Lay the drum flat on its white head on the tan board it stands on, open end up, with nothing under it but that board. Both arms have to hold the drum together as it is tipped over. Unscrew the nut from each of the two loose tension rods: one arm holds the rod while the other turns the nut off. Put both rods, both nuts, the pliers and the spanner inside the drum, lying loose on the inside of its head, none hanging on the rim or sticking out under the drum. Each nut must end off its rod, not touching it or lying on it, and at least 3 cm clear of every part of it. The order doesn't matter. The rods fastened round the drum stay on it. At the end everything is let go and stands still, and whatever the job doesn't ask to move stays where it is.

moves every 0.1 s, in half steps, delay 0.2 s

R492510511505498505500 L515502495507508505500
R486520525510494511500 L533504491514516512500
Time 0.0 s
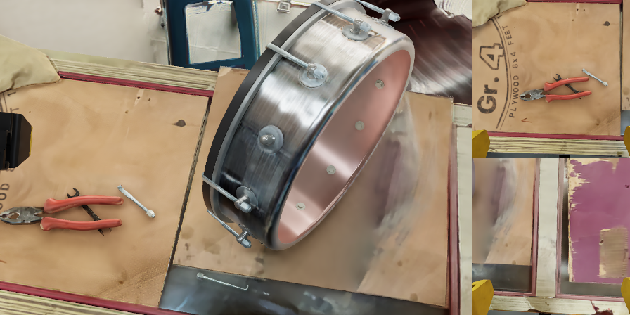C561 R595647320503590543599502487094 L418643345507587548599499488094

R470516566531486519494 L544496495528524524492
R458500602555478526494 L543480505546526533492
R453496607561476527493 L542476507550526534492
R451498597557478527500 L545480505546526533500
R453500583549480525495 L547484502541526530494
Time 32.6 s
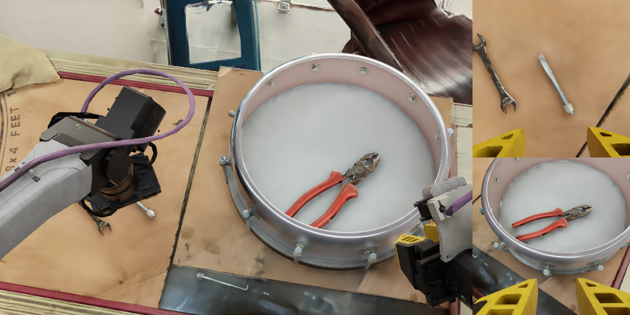C561 R550664319471566569592501538028 L449697350491596528591497541041

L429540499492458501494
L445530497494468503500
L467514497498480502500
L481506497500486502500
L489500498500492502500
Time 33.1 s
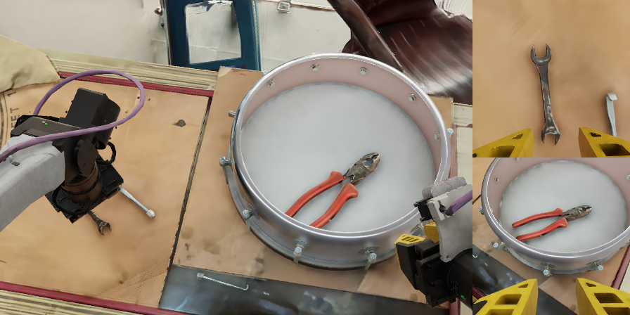C561 R550664319471566569592501538028 L434705351484597518576500565031

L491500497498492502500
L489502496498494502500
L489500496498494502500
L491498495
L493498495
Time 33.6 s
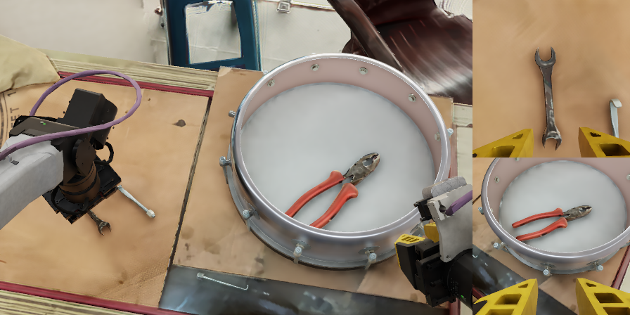C561 R550664319471566569592501538028 L433705351484597518574500567031

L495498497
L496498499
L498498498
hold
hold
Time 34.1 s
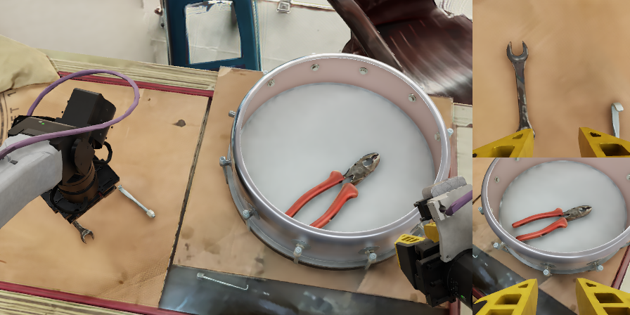C561 R550664319471566569592501538028 L432705351483597518573500568031

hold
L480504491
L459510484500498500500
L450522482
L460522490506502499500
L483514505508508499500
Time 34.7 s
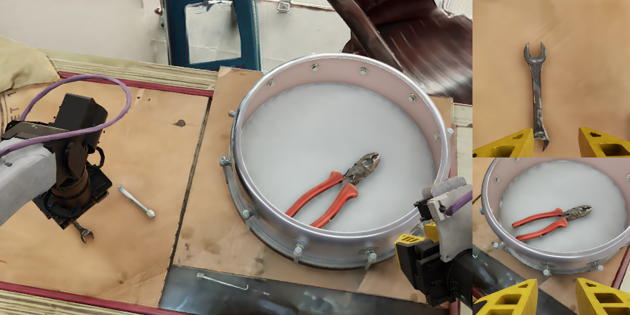C561 R550664319471566569592501538028 L428708348481597514571503571031

L498514514510508498500
L505516519512508498500
L507512517510508498500
L506516513506506499500
L507516517506506499500
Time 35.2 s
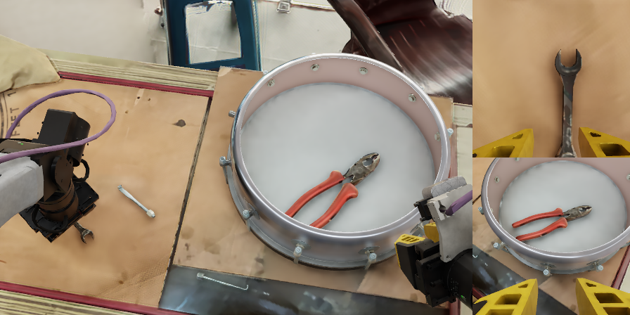C561 R550664319471566569592501538028 L423712345481597514570504571031

L506520513504506499500
L506520509502506500500
L505520507502506498500
L506520509504506499500
L506524509502506500500
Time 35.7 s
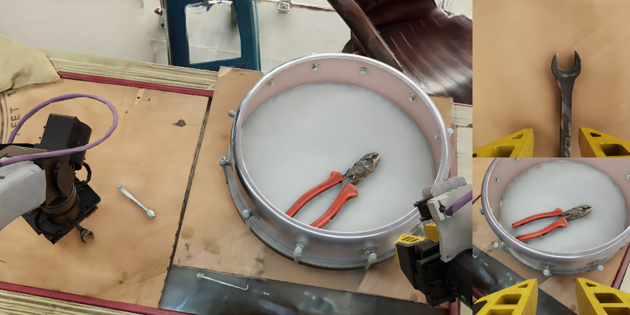C561 R550664319471566569592501538028 L423715346481597516570502571031

L506522509
L506516509
L506510509502506498500
L505510505
L505510503
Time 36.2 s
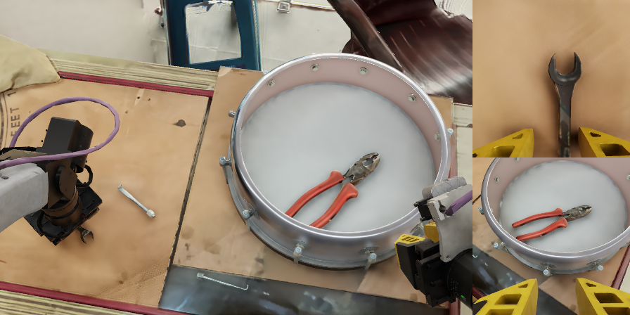C561 R550664319471566569592501538028 L423717346481597517570502571031

L505510503
L505510503
L504510501
L504510499
L504510497
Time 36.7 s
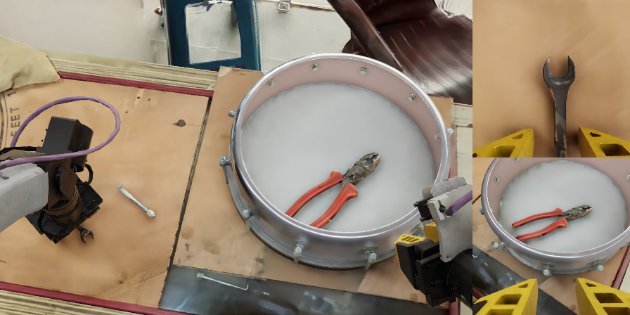C561 R550664319471566569592501538028 L423717347481596518572501570031

L503510495
L503510495
L503510493
L503510493
L503510493498500498469
L503510493498500498469
L502510489496500499488
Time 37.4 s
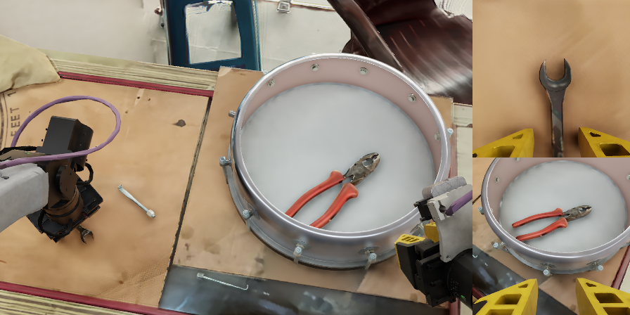C561 R550664319471566569592501538028 L424717348481596519572500569022

L502510489494500499494
L502510489494500499494
L502510489494500499494
L502510489
L502510489
L502510489
L502510489
L502510489
L502510489
L502510489
L502510489
L502510489
L502510489
L502510489
L502510489
L502510489
L502510489
L502510489
L499492468486500500493
L496476448476500502493
L510442464484506501493
L526408486494512499493
L560386510508526497493
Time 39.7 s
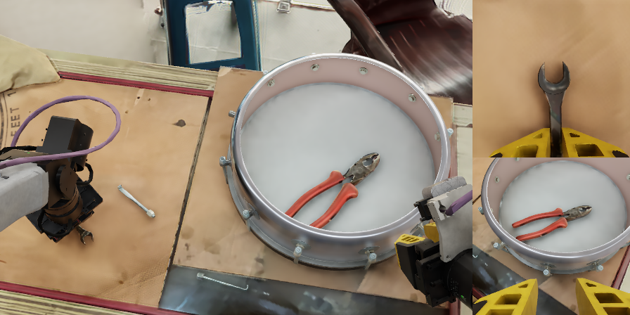C561 R550664319471566569592501538028 L423716347481597516572503569008

L588376528517540495493
L607382525519548495493
L608388519515552495493
L611388521517552495493
L614384526521554494493
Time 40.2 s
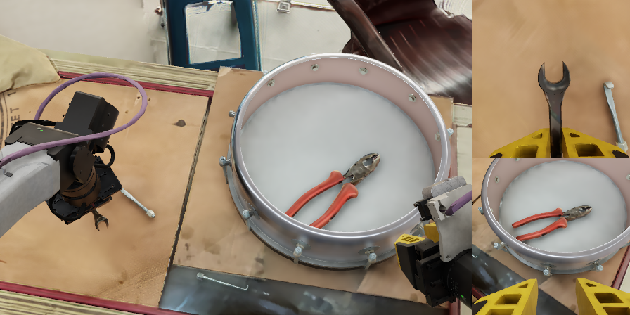C561 R550664319471566569592501538028 L437701350485596523585500553008

L621388531523556492493
L627394534525558492493
L635412535525562492493
L643426533525566492493
L649440531525568490493
